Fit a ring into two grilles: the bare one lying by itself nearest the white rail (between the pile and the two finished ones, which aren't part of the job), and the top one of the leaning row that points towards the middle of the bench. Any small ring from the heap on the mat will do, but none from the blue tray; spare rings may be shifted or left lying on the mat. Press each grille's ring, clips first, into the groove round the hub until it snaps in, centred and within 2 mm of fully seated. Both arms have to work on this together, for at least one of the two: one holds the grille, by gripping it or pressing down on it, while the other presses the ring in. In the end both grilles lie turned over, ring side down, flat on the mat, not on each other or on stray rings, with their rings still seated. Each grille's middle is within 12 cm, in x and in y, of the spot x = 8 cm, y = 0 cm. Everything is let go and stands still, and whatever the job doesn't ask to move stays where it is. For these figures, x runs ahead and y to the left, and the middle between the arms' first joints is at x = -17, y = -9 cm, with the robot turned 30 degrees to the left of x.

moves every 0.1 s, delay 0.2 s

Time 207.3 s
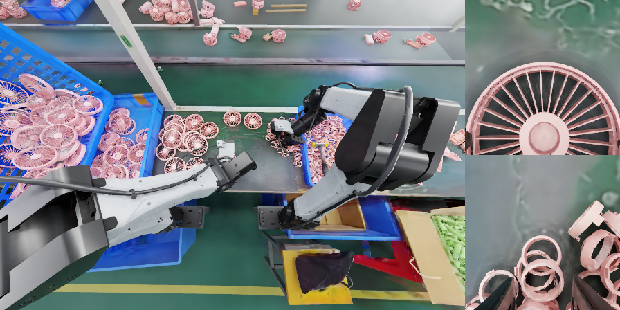C570 R554634314459591489497511599038 L495637293497584554600501503088

hold
hold
R499500500
R498501499
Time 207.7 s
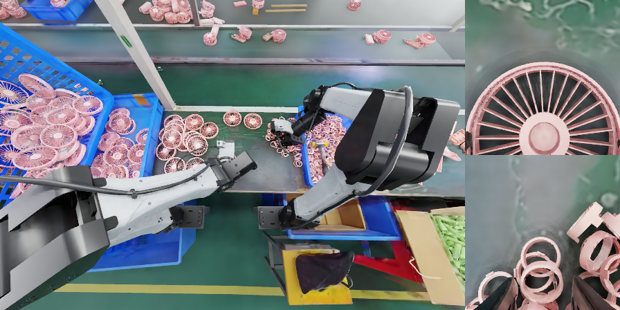C570 R554634314459590489498511599038 L495637293498584554600501503088

R498501500
hold
hold
hold
hold
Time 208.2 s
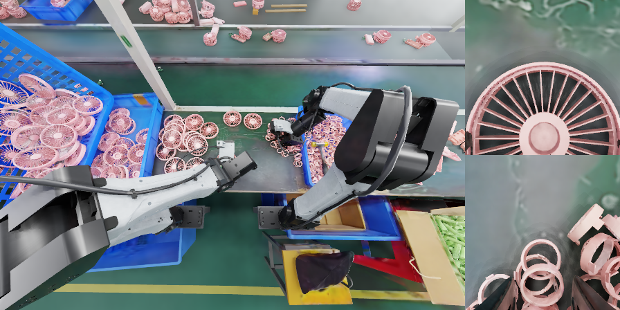C570 R553634314459590489498511599038 L495637293498584554600501503088

R499500500500500500462 L500500500500500500514
R500500499500500500462 L500500500500500500510
R500500499500500500475 L500500500500500500510
R500500499500500500475
R500500499500500500475
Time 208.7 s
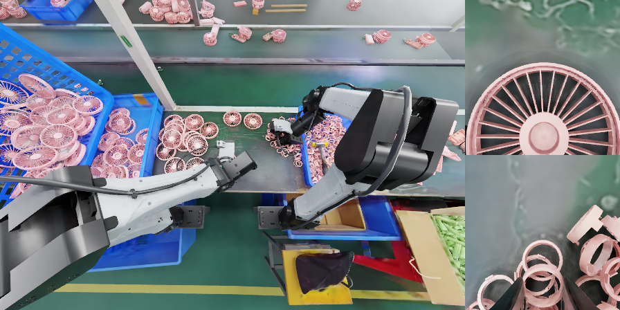C570 R553634314459590489498511599026 L495637293498584554600501503097

hold
R501487500 L500494500
R501475500 L500488500
R489470504500501499490 L500478500498500494500
R478467508501503498490 L502468501497500487500
R468472510502505497490 L499456503497500482500
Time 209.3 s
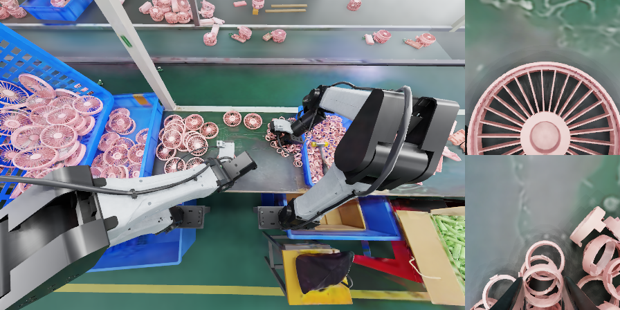C570 R553632314459590487498513599026 L494637292497585553600502503098

R466477510502507497490 L494451503497501481500
R474482511503508497490 L493458500496502484500
R477485513504509497490 L487462499495503485500
R477486515505509497490 L483464498495504486500
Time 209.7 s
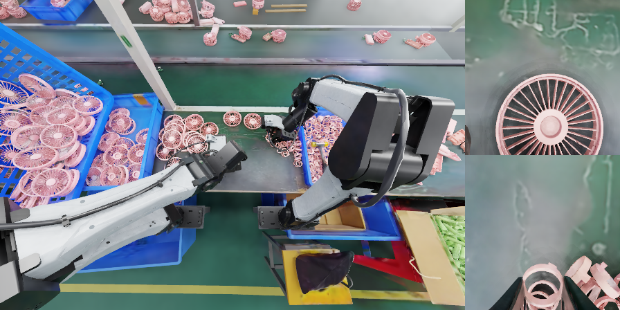C570 R543628315461591486499515599026 L492626294509585552599485507098

R476486516505509497490 L479464498495505486500
R474486516505509497490 L480461497496506484500
R474486517505509496490 L481459497496507483500
R476486519506509496490 L484462495496507484500
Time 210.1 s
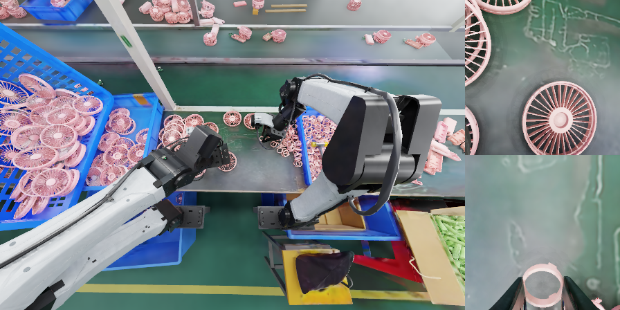C570 R533628316463592487506516599026 L482615295522585548595469512098

R473485522507509496490 L487463495496508481500
R469485524507510495490 L490465493496509479500
R464485525507511495490 L497473493498509483500
R461487525507511495490 L507479493501510488500
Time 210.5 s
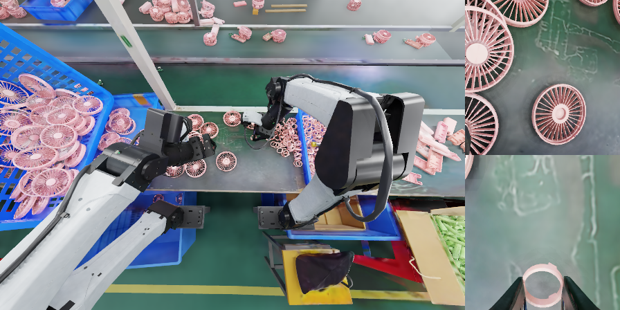C570 R524627318464593489511516598026 L474608295532584544589457516098

R462491524505512495490 L514484493503511493500
R463495524504513494490 L511485497504507495500
R463495525504513494490 L508485500504505497500
R462493525505513494490 L506485501505504497500
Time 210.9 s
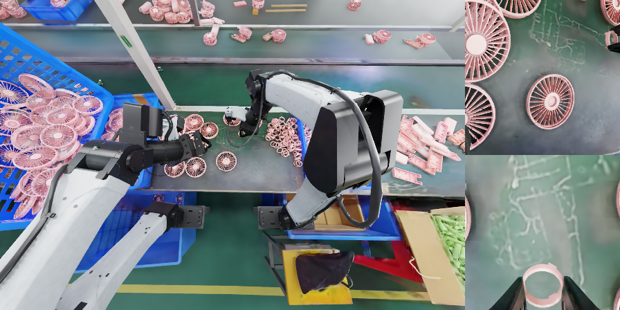C570 R510624321468594494518512598026 L473605294542582540585449515098

R463492525505513495490 L504486502505503498500
R465492523505513495490 L503491501504502499500
R469493521504513495490 L501496501
R472493519504512494490
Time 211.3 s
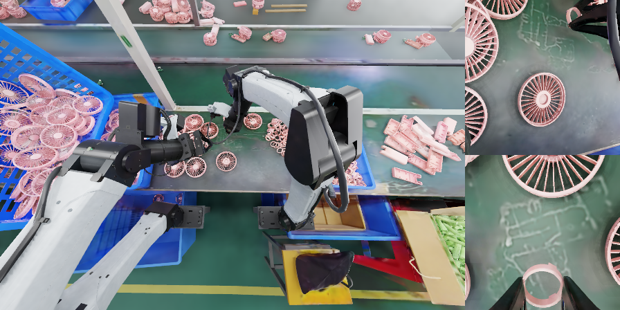C570 R496624325472596498527510596026 L474602294546579541584446510098

R475493518504512494490
R477493517504512494490
R480495515504512495490
R482496515504512495490
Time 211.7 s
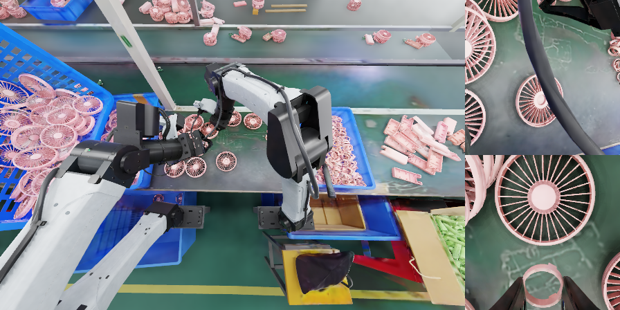C570 R486624328476597501536508593026 L474602294546579541584446509098

R484499514504510495490
R485501514504509496490
R488503513504506498490
R490504512505504499490
